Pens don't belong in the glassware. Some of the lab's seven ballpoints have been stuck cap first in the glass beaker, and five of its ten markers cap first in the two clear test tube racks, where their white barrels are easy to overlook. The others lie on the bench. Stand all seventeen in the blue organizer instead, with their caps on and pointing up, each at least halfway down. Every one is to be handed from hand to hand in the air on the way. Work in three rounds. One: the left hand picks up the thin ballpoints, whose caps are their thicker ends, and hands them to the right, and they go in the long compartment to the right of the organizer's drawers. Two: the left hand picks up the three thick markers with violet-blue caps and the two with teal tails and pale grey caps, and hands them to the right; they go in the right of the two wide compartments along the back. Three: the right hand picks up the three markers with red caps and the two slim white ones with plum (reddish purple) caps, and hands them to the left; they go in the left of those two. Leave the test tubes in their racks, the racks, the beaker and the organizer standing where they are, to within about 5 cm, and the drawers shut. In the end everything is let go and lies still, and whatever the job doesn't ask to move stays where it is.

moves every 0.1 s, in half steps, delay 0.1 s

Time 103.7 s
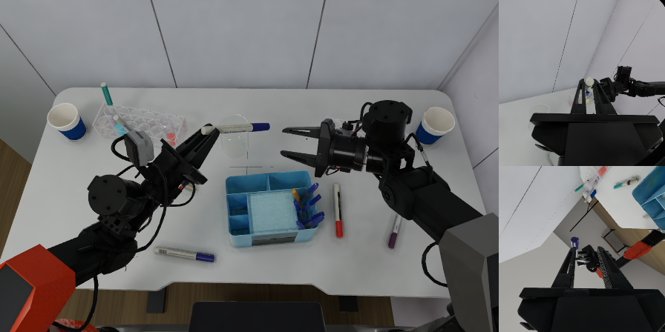C563 R514644336409523534492572431035 L485627333567470568559464427013

R497476511498502513500
R497476511500502511500
R501482507503502506500
R501484504
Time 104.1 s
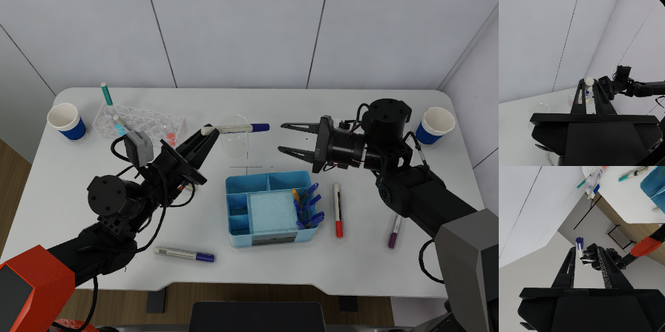C563 R513643337408519534487568428035 L485627333567471568559464427013

R503484503506500503500
R503484503506500503500
R503484503506502503500
R503484503506502503500
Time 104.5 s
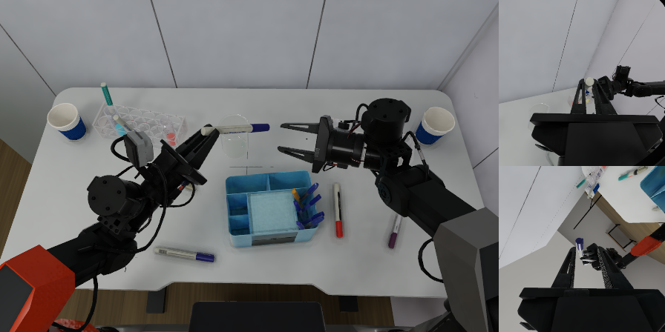C563 R513643337407518533487568428035 L485627333567471568559464427013

R501488501
R501492501
R501494501
R500494500
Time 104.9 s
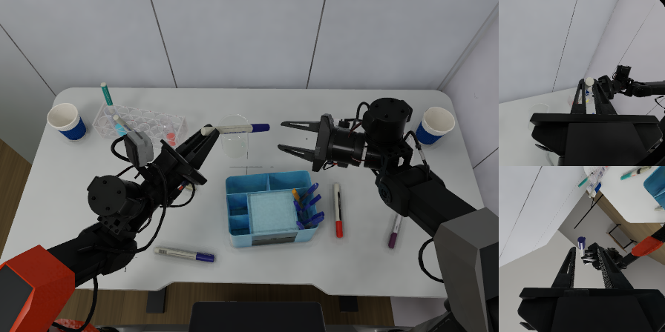C563 R513642338407517534487569429035 L485627333567471568559464427013

R500496500
hold
hold
hold
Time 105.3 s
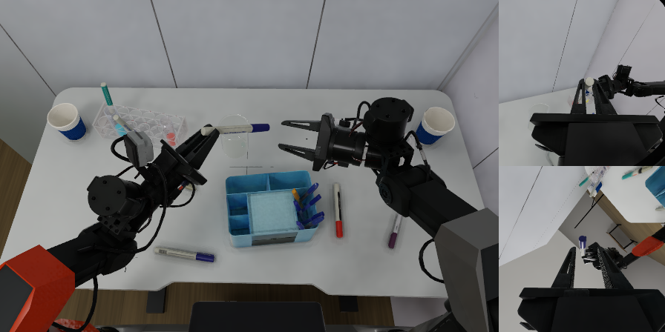C563 R513641338407517534486569429035 L485627333567471568559464427013

R491498503
R486496505501500499500
R469498511502500496500
R456504515
R453506512500498497500
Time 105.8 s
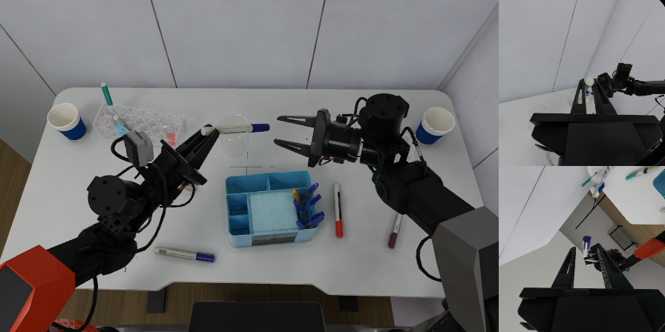C563 R510640339408517536486570430035 L485627333567471568559464427013

R460508510
R472508508
R480508505
R489508503500500497464
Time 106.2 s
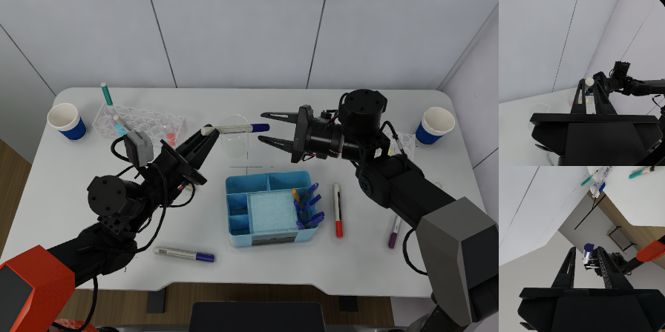C563 R504640341408518535487571430035 L485627333567471568559464427013

R494506503500500497464
R497504500499498499478
R499504501500498500486
R499504501500500500486
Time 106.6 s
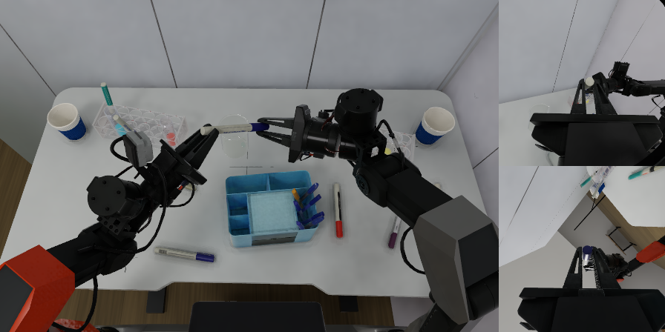C563 R503640342408518535487570430015 L484627333566470569559464427013

R497504500499500499486
L501502499499500501520
L501502499499500501520
L501500499500500500516
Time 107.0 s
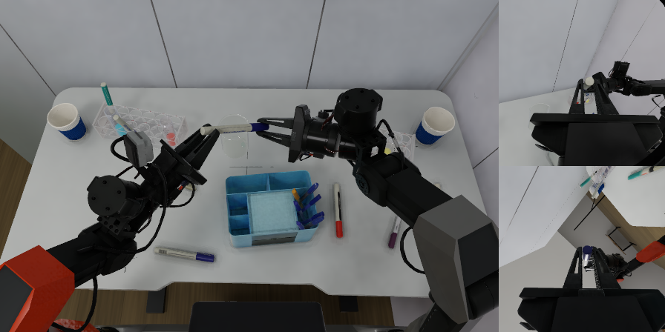C563 R503641342408519535488570430015 L485627333567471569559464428023

hold
hold
hold
hold
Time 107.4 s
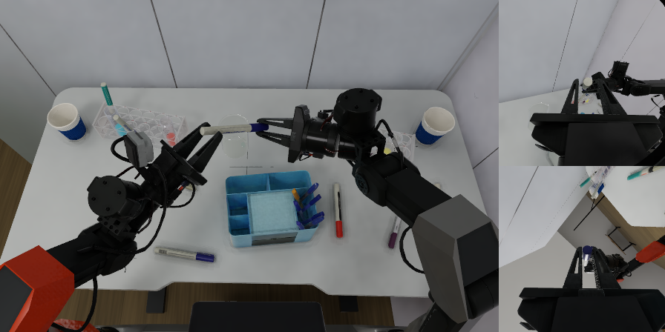C563 R502641342408519535488570430015 L485627333567471569559464428032

L489506488
L475510477
R504502502503498497490 L454524483497494506500
R506502503507498496490 L438536499494486508500
R507500507509498495490 L435542510493482510500
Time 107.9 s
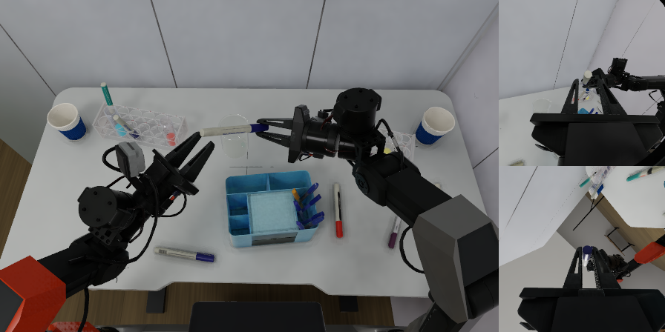C563 R502641342408519535489572431015 L480630330566473570560464429032

R511504509510496490490 L439544520493482513500
R514504512513494488490 L440544530491482514500
R515502513514492486490 L438546537491480514500
R512500510509496492490 L458530526494486508500
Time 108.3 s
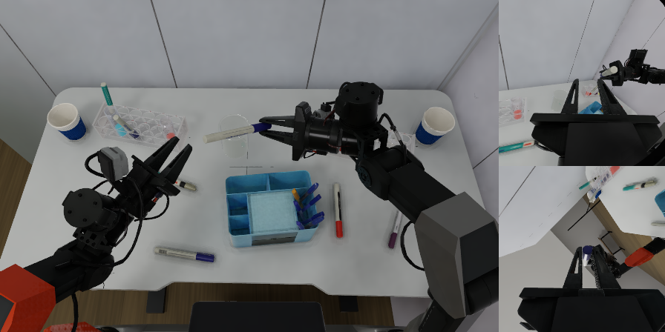C563 R504642343408524533498578438015 L468638334560482578571466438032

R512500510510496490490 L460530525494486508506
R513502507514494486490 L451540530493484513506
R514502512514494486490 L440550538490480515500
R510500510509496492490 L460534527493486510500
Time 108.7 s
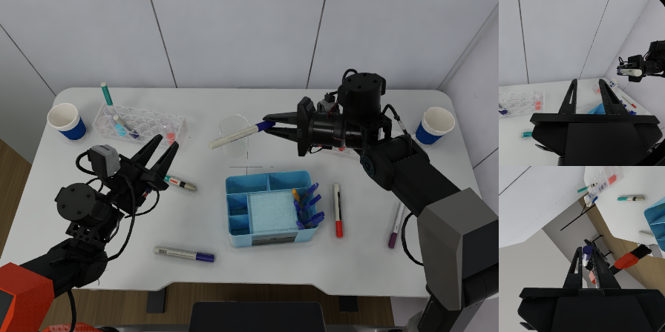C563 R506642344409529531508584446015 L460645339552489584579470447038

R510500510509496492490 L460532525491486508500
R511502509514494489490 L451540530491484511500
R512502510517492486490 L438548537491480514500
R510500507510496490490 L458536526493486510500
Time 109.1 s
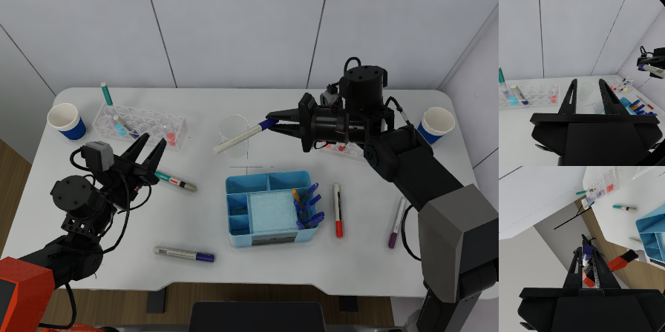C563 R508642345411533530517588455015 L452651344545496589586474456038

R508500509509496492490 L457534524491486508500
R510502507513494488490 L450538529491484511500
R512502510514494486490 L438546537491480514500
R510500507509498492490 L458532526494486508500
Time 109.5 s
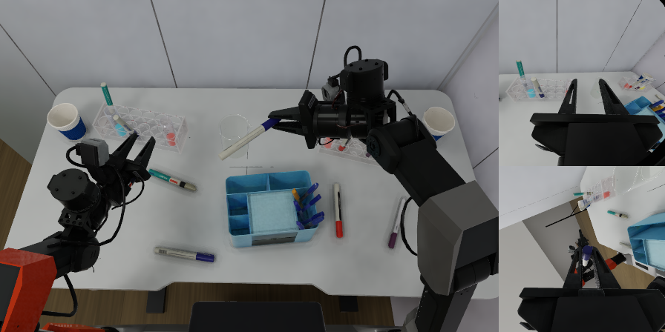C563 R509643346412538529527590465015 L443658349536504593591478465038

R510500507510498490490 L458530526494486508500
R510502507514494486490 L448536530494482511500
R511500509516494485490 L438544537493478513500
R508502509510496490490 L458532526494486508500
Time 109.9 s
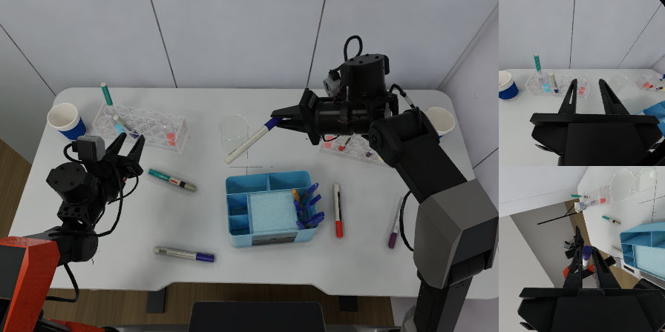C563 R511643347414542529536590475015 L435665354526511596596484476038

R506500506509496492490 L458528526494486508500
R508502506514494489490 L448532530494484511500
R510502507517494486490 L438544537491480514500
R507502504510498490490 L457532524493486510500
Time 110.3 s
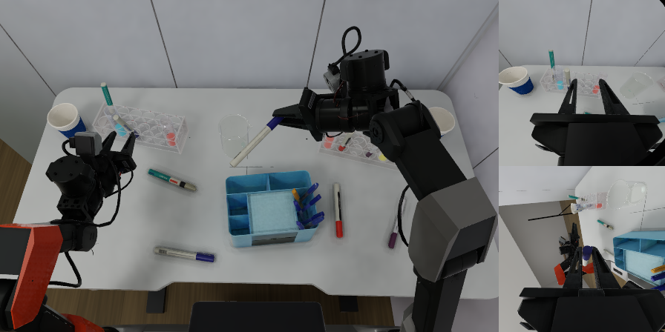C563 R512643347417546530544589485015 L427672359515516598599490486038

R507502504513494488490 L464526520494488506500
R508504503522490479490 L458524523494486508500
R508502506526490478490 L467520518496490507500
R507502502526488478490 L483510508
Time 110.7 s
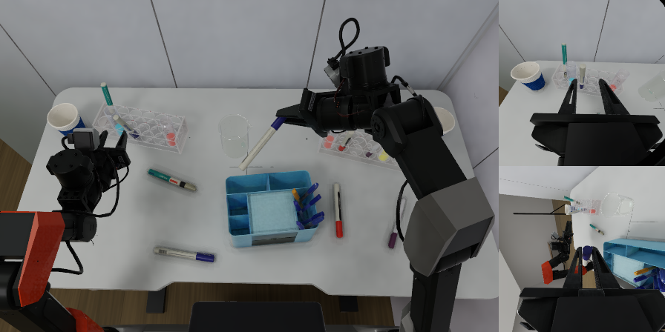C563 R514644348421552533555583500015 L420677363507521598600496494038

R504504499525488477490 L491500503
R504504499523488478490 L494498503
R503506497526488478490 L494498503
R503508497526488478490 L496498501
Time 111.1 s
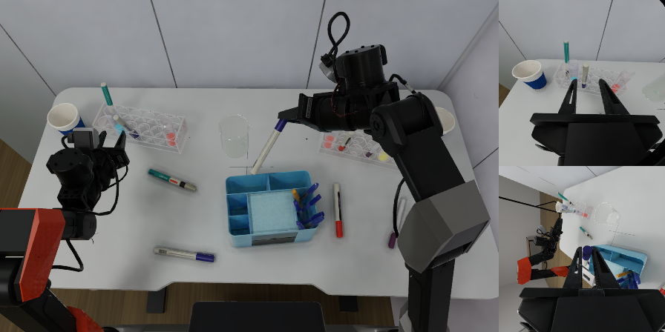C563 R515645348428559536568571520015 L419678364506522597600496495038

R500508492525488477490 L496498501
R500506492526488478490
R497510489526488478490
R499514487525488477490
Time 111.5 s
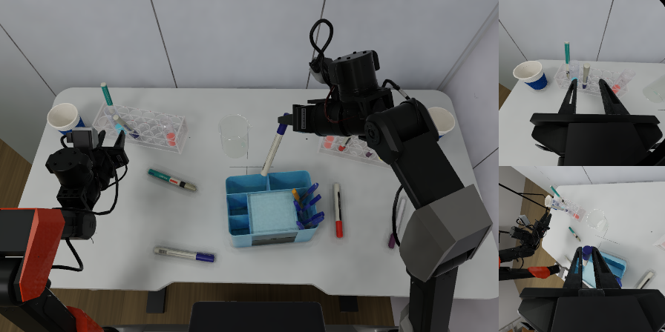C563 R515647348435563542576553539015 L419678364505521598600496495038

R496516484525488477490
R495516486525488479490
R493516484520490481490
R495514486516492485490
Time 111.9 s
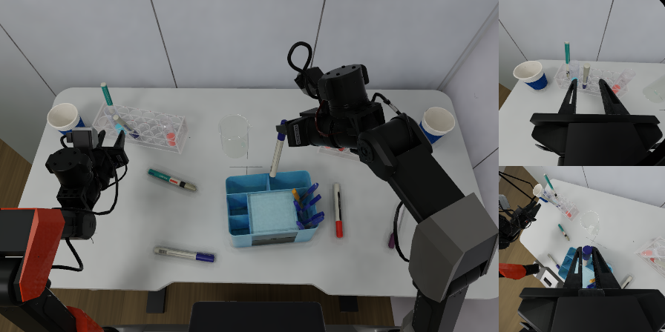C563 R515649346442565549579531553015 L418678364505521598600496495038

R495514489513492488490
R497512491510494490490
R496510493510496490490
R495510491513496490490
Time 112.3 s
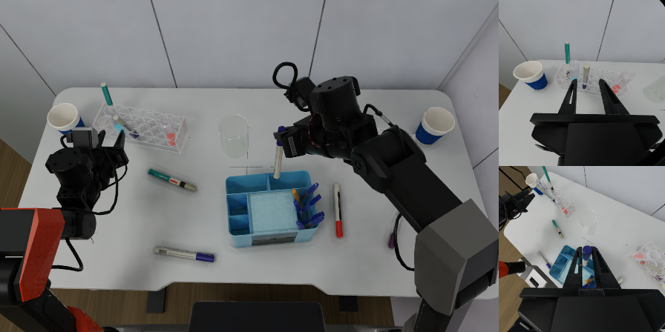C563 R514652344445565552578520559015 L418678364505521598600496495038

R495506491509496495490
R499504493
hold
hold
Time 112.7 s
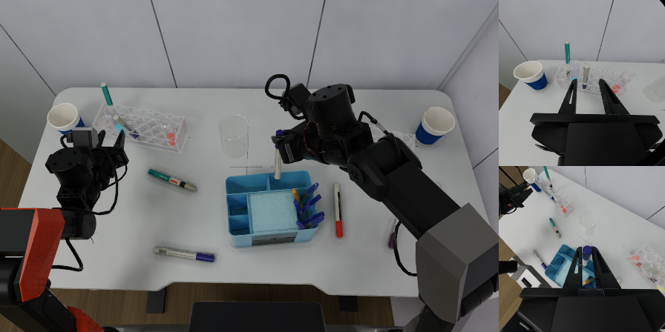C563 R513653343446565554578513561015 L418678364505521598600496496038

hold
hold
R500508500 L500502508
R500518500 L500504517
R499546499 L499510534
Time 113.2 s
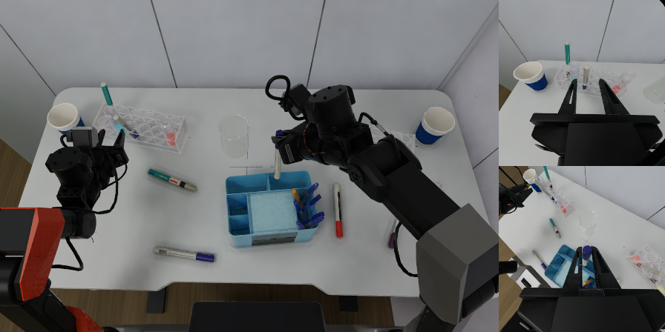C563 R513654343446564555578513561015 L418677365505521598600496496038

R497564494 L502514545
R496578490 L503514547
R495580486 L503514541
R495574486500500500490 L504510530
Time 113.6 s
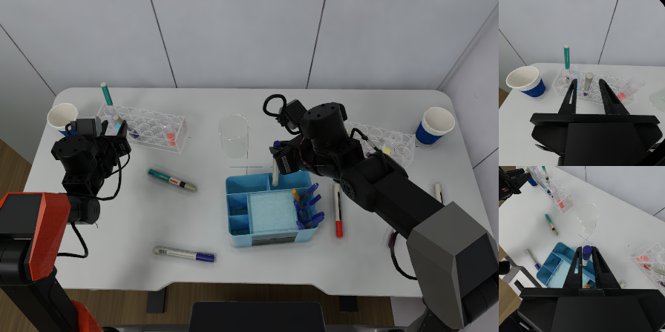C563 R512665343446564555578512562015 L418679373505521598600496496038

R495570486 L504508518
R497558489 L504504510500500500462
R497550491 L504502504500500500462
R497538494 L503502500500502500477
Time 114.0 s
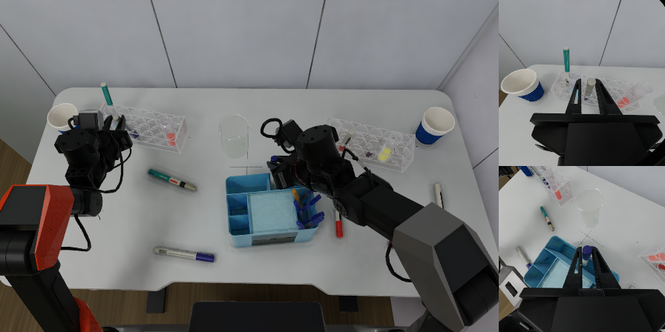C563 R511676341446563556578512562015 L418680376504521598600496496018

R496530496 L504502499500502500488
R497516497 L504502499500500500488
R499508499 L503502500500500500488
R500504500499500501514 L503484500
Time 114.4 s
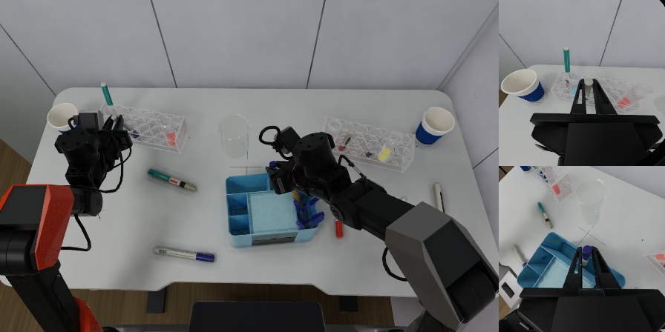C563 R511681341446563555578512562015 L418680377504521598600497497013

R500504500499500501512 L504466499
R500504500497500500509 L503440497
L501418499
L501424501
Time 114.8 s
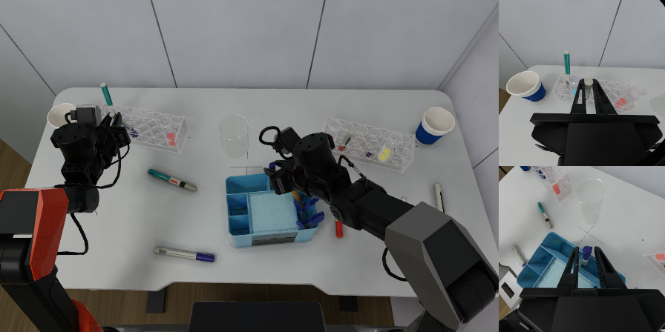C563 R511681340446563555578512562025 L418675376504523597600496497013

L500424500
L500426500
L500414500
L500434500
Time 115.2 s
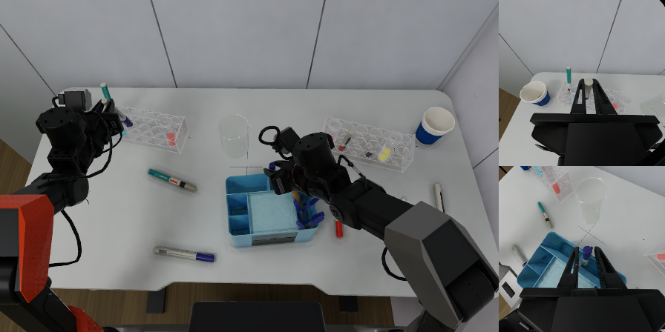C563 R511681340446563555577513562025 L418662376504523597600496497013

R506486494 L513444493492504488490
R512470489 L526450486479506478490
R513456488516492499500 L539448483478508474490
R512448486531484498500 L550454480479510475490
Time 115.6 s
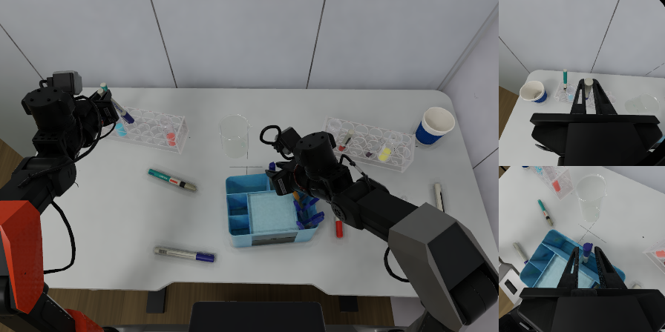C563 R512679339446564555577512563025 L421653374509532594599486495013

R510464485534482498500 L554478479477510475490
R507478485531480498500 L556488480475508474490
R507484487530480496511 L556496480474508473490
R506486489531482495511 L556498480475510474490
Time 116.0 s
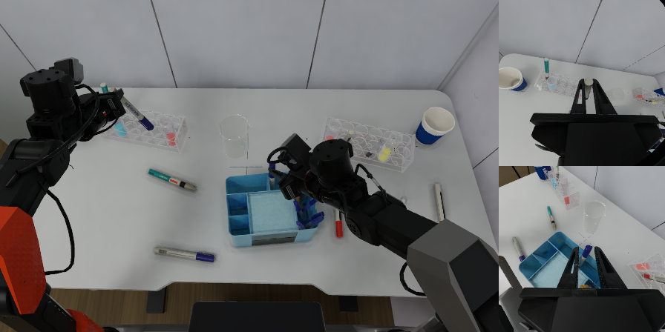C563 R513672337438551560567495574027 L431649370522545587594467494013

R504482490533482497507 L554502479474510475490
R505482487533480497500 L553504480474508475490
R505484487533480497500 L554506481474508475490
R505484487531480498500 L556508480475508474490
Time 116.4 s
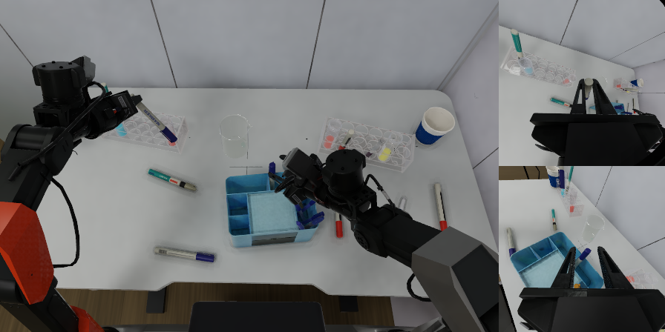C563 R513668335431539561555475579036 L442650365536556575586449497013

R505486487530480496500 L556508480474508473490
R506484489531482495500 L556510477472510474490
R503484489533482497500 L554508479474510475490
R503484489533482497500 L553510480474508475490
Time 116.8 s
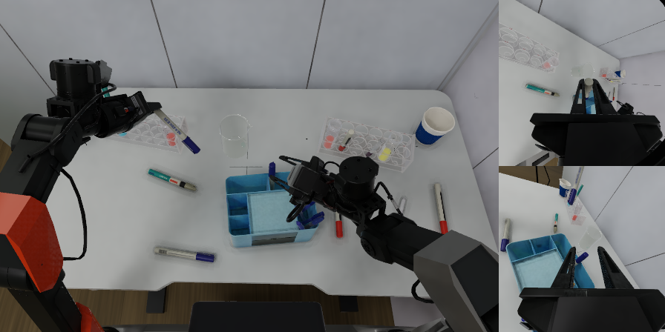C563 R513665333423527557543456579036 L453653361551560561574433504013

R503486489533482497500 L554510479472508474490
R503486489531480498500 L554510479472510474490
R503488489530480496500 L554510479474510475490
R503490492531482495500 L553510477474508475490
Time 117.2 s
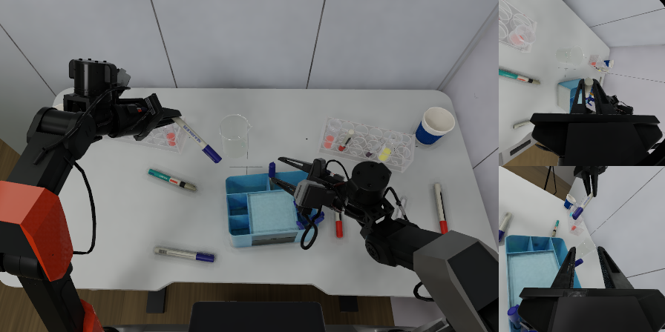C563 R512661330415516550530437572036 L463654356566560546561422514013

R503488492531482495500 L554510476472508474490
R502488490530482496500 L554512476472508474490
R502486490533482497500 L553516477472510474490
R502488490530482496500 L550516477474510475490
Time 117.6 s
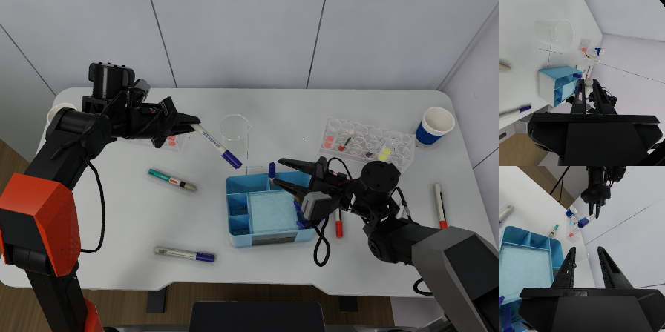C563 R512657328409508540519421559036 L474655352579553531546415526013

R504496496517490498500 L533512485482506487490
R503494497516492499500 L527510485486504488490
R500492494517490498500 L529504487486504486490
R502494496517492498500 L527506485486506488490
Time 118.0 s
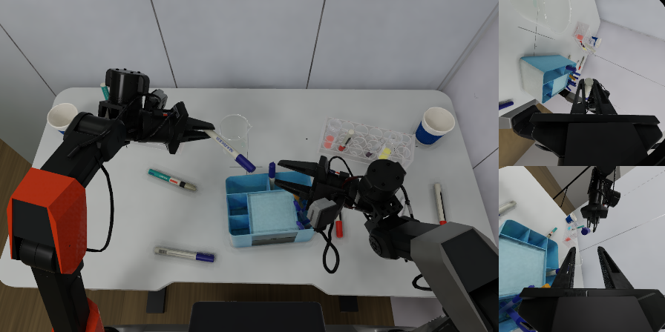C563 R512656326405504532512413548036 L481657349586546522537414536013

R500494497516494499500 L523504486488504490490
R500496500508496500500 L514506492492502494490
R500496497510494499500 L512506492493502496490
R502492496517492498500 L514502492493504493490
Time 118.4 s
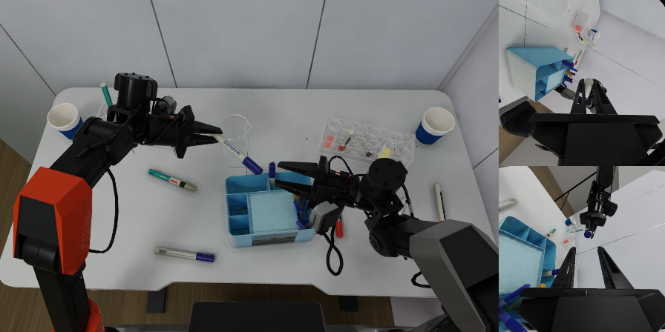C563 R512655325404503527509409541036 L484658347589542517533415541013

R502490496518490499500 L516502490493504493490
R500490497516492499500 L514504492493502496490
R500492497516492499500 L509504495
R500490494517490498500 L504502496
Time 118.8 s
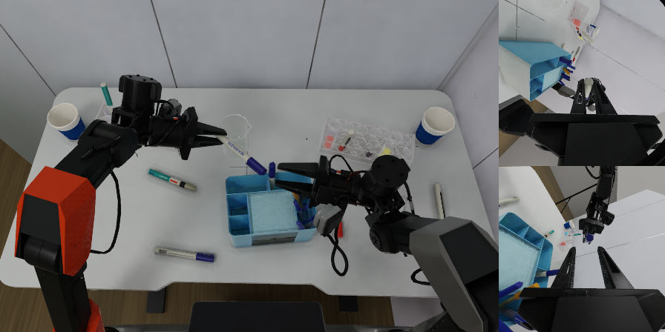C563 R512653324402501521506405532036 L487658346591540514530415544013

R501496499511494497500
hold
hold
hold
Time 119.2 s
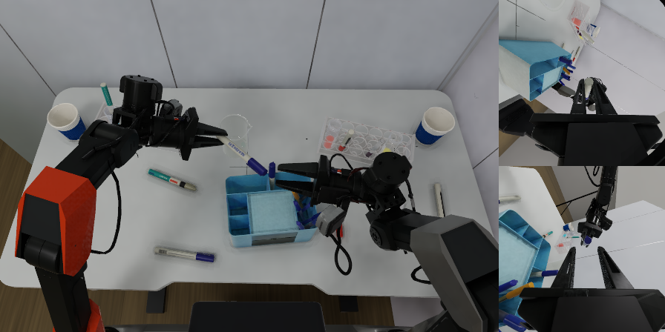C563 R512652323402501517504404526036 L487658346591540514530415544013

R493498504
R486498508
R470496509499500499500
R457496510496498498500
R456496506
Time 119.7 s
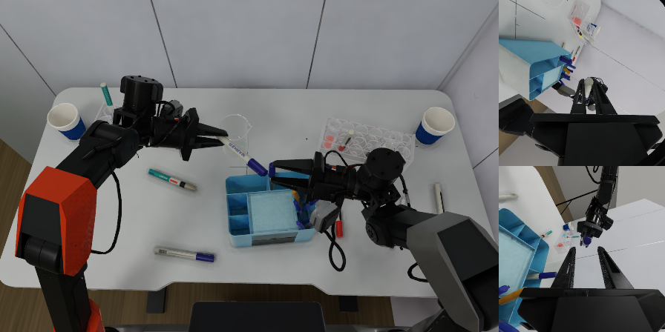C563 R509652325402502518503404527036 L487658346591540513530416544013

R462498506
R473502504
R480500502
R489500500499500499464
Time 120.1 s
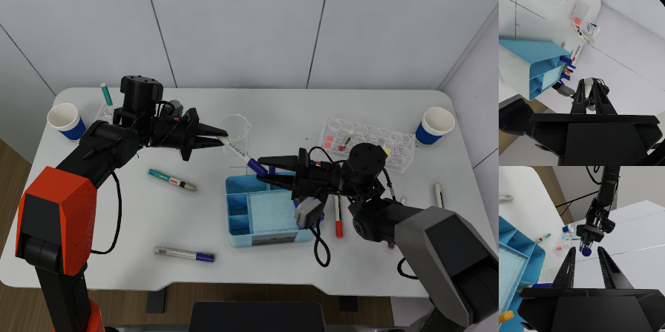C563 R503652326401502517503404527036 L487658346591540513530416544013

R493500498499500499464
R499498499500500500478
R499498499501500501486
R499498499501500501486
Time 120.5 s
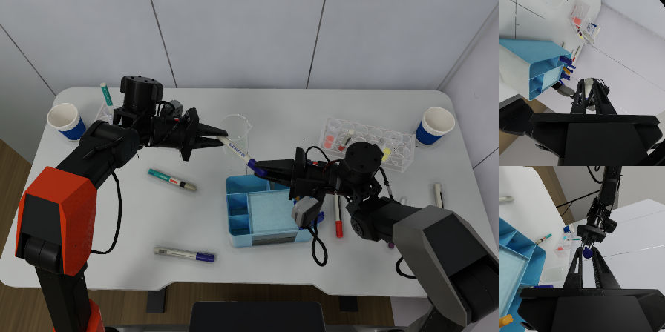C563 R502652327401503517502404528014 L487658346591540513530416544013

R499498499501500501486
L500502500500500500520
L500502500500500500520
L500502500500500500515
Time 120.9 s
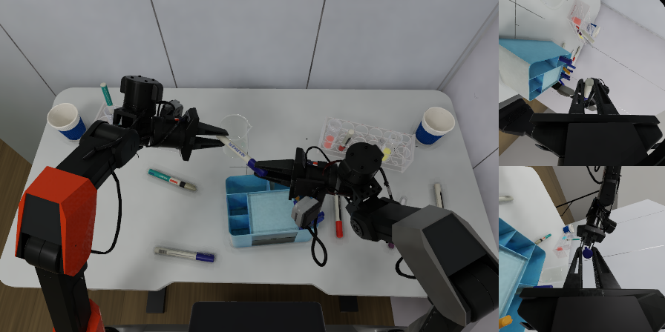C563 R501652327401502517503404528014 L487658346591539513530415544023

hold
hold
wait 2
L482492498
L465484495
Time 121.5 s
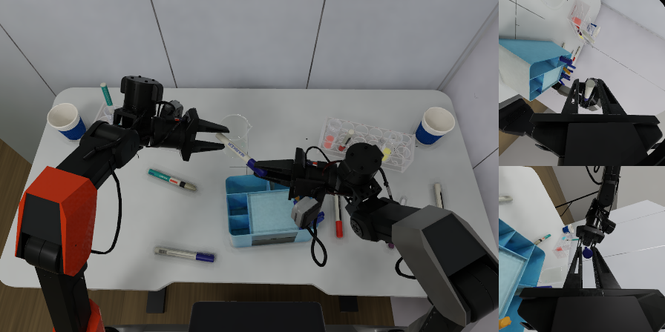C563 R501652326401502517503404527014 L487659345591539513530416544031

R501494499496502498490 L440484510508498509500
R501488499492506500490 L426486524519498517500
R502482496493506501490 L439490525517496515500
R506470492487512501490 L443506533518496519500
